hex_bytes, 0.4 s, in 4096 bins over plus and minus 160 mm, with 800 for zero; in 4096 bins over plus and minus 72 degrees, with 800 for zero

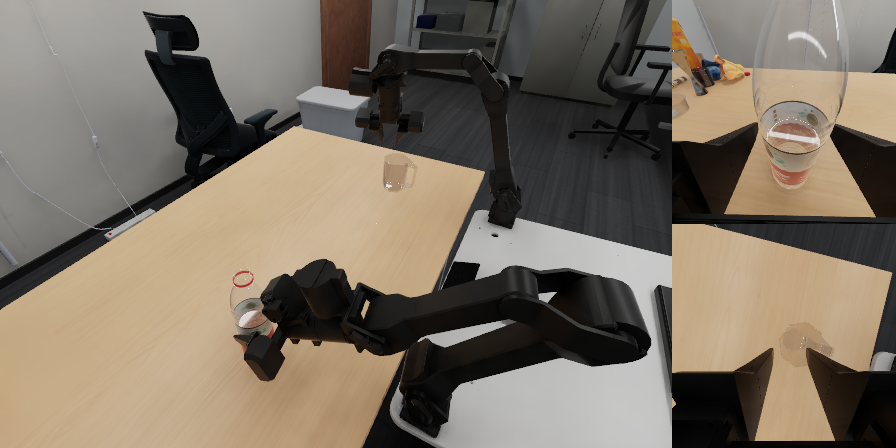R 157 453 965, 13 95 29, 95 -4 -30, 38. L -145 507 373, -87 37 32, 34 0 94, 80. Camera 619, 0 62 78, 100 0 0

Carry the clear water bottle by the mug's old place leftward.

80080080080080080090383A8076737F87E8801002
